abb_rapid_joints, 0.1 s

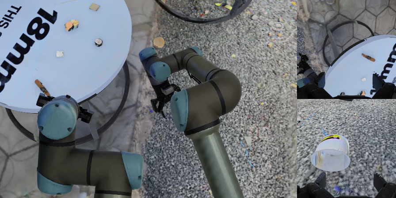R joints 101 -18 62 -91 -98 -7, 549 -45 73, -64 -25 -72, -36 93 0, 88. L joints 74 -121 115 -111 -79 18, 412 327 689, 47 7 -88, 42 86 29, 88. Camera 2 173 1655, 37 -7 -93, -19 -98 0
T_ROB_R: MoveAbsJ [100.7,-17.9,61.6,-91.1,-97.7,-6.8], vmax, fine, tool0;
T_ROB_R: g_MoveTo 87.6;
T_ROB_L: MoveAbsJ [74.4,-121.3,115.0,-110.6,-79.5,17.6], vmax, fine, tool0;
T_ROB_L: g_MoveTo 87.6;

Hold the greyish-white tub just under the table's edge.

T_ROB_L: MoveAbsJ [75.2,-118.9,116.2,-114.4,-78.3,32.8], vmax, fine, tool0;
